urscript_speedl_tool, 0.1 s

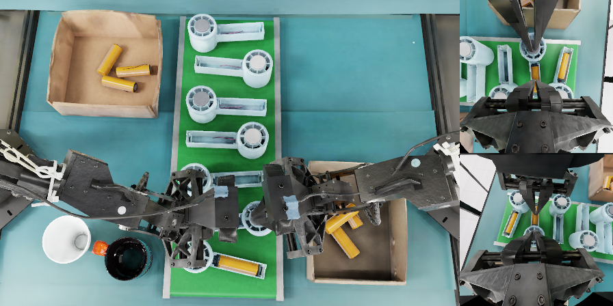R 46 682 83, -66 74 -10, -15 0 99, 0. L -38 713 78, 46 89 0, 3 -2 -100, 0. Camera 781, -1 96 27, 100 1 0

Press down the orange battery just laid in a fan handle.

speedl(in_tool([0.064, -0.005, -0.097, -0.01, -0.18, 0.00]), a=5) # right
rq_move(255) # right
speedl(in_tool([0.038, -0.003, -0.077, -0.01, 0.05, 0.00]), a=5) # left
rq_move(254) # left
